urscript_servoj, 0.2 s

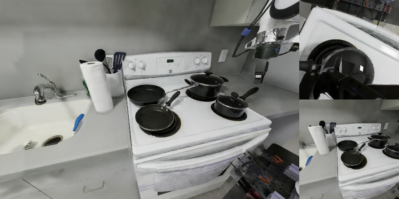R joints 0 -21 -16 -134 1 96 -27, 344 -85 196, -27 19 -94, -16 96 24, 89. Camera 190 575 404, 75 -40 -53, -48 -88 -2
servoj([-0.0043, -0.3660, -0.2788, -2.3392, 0.0155, 1.6752, -0.4705])
rq_move(1)

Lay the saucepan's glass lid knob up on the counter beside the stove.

servoj([-0.0394, -0.4062, -0.2288, -2.3855, 0.0354, 1.7688, -0.1594])
